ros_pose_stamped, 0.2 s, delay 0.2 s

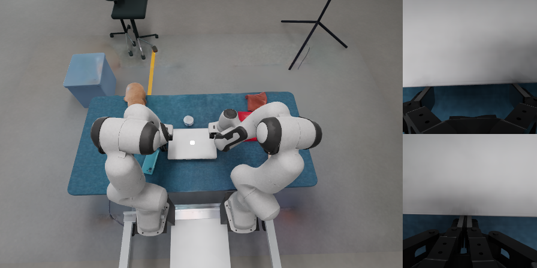R 374 -142 48, 0 10 -99, 100 -2 -1, 1. L 377 187 31, 0 -15 -99, -100 1 -1, 85. Camera -189 -10 1253, 46 -2 -89, -3 -100 1
right_pose: {position: {x: 0.3741, y: -0.1420, z: 0.0479}, orientation: {x: -0.712, y: -0.700, z: -0.034, w: 0.038}}
right_gripper: {position: 0.0013}
left_pose: {position: {x: 0.3772, y: 0.1870, z: 0.0312}, orientation: {x: 0.702, y: -0.708, z: 0.056, w: 0.053}}
left_gripper: {position: 0.0849}

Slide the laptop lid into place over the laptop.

right_pose: {position: {x: 0.3771, y: -0.1315, z: 0.0326}, orientation: {x: -0.708, y: -0.703, z: -0.048, w: 0.046}}
right_gripper: {position: 0.0000}
left_pose: {position: {x: 0.3768, y: 0.1759, z: 0.0167}, orientation: {x: 0.702, y: -0.707, z: 0.059, w: 0.060}}
